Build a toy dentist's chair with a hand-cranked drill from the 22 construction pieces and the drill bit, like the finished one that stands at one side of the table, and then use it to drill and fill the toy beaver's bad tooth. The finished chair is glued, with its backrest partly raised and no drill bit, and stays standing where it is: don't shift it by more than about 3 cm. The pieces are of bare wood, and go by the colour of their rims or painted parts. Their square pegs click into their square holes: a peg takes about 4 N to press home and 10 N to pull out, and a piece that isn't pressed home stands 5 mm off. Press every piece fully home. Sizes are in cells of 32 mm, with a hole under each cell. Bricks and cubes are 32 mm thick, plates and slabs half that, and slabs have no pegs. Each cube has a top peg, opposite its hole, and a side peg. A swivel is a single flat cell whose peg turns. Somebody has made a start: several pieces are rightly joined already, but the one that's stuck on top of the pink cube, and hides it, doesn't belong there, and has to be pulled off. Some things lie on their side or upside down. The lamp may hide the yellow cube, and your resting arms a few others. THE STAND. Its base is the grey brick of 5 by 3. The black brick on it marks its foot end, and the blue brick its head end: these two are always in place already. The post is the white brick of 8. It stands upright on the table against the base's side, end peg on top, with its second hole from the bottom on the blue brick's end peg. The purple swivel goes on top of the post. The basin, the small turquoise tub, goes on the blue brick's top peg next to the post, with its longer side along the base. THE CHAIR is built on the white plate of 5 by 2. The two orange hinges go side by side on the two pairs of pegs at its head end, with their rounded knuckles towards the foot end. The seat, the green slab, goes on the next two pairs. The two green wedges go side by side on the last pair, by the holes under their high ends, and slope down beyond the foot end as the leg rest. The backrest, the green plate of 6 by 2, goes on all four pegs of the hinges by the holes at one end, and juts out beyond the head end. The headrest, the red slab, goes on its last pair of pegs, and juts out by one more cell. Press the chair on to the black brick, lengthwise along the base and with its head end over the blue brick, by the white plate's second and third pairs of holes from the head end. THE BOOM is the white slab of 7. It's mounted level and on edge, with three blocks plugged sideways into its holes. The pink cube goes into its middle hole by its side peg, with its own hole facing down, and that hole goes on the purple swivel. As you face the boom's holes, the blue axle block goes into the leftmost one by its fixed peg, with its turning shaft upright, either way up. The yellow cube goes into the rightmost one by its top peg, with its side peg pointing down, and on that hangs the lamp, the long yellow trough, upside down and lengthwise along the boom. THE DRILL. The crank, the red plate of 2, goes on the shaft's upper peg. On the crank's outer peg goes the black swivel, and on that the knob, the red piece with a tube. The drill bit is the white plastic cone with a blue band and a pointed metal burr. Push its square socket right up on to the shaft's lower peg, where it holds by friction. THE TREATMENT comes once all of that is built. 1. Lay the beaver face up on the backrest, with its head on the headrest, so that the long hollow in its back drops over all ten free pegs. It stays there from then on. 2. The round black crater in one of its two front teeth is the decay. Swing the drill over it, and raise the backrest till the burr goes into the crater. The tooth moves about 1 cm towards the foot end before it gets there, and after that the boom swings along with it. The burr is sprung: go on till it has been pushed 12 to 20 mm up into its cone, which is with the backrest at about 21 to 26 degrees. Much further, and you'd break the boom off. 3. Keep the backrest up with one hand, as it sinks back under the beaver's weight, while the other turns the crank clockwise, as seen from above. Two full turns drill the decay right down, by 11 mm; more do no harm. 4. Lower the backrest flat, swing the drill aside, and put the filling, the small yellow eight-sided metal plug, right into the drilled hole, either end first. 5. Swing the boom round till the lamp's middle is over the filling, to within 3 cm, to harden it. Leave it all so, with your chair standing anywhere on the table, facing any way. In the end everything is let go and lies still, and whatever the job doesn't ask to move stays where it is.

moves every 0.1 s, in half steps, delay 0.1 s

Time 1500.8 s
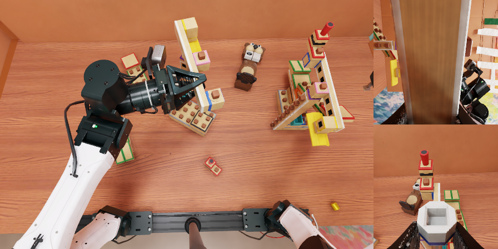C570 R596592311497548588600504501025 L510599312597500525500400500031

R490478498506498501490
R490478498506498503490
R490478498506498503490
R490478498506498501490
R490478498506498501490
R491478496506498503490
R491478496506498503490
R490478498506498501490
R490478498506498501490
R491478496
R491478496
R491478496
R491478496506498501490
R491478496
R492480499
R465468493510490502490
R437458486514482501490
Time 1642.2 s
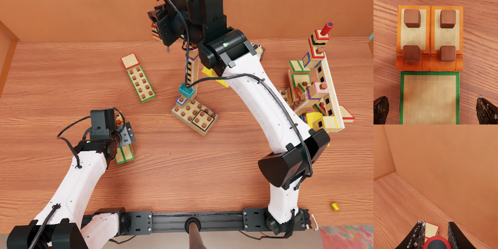C570 R479606366430528565568499573017 L439687311486589544595498533079

R499506504 L496486509506500501500
R499506504 L498486510506500501500
R500506502 L498486510
R500506502 L498486510
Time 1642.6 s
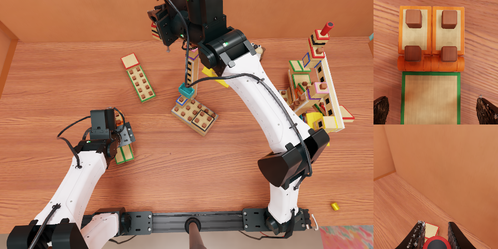C570 R479606366430528565568499573017 L438687311486589544594499533079

R500506502 L498486510
R500506502 L498486510
R500506502 L498486510
R500506502 L499486508
R500506502 L499490508
R500506502 L499492506
R500506502 L499494506
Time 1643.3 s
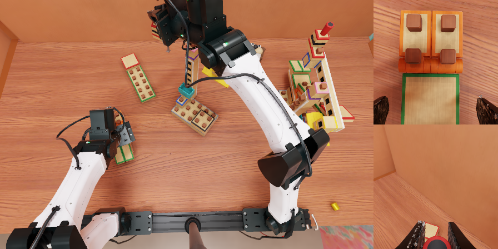C570 R479606366430528565568499573017 L438686311486588546594498533079

R500506502 L499494506
R500506502500502500533 L499494506
R500504502500502500533 L499494506
R500506502498502500516 L499494506
R500510500 L499494506
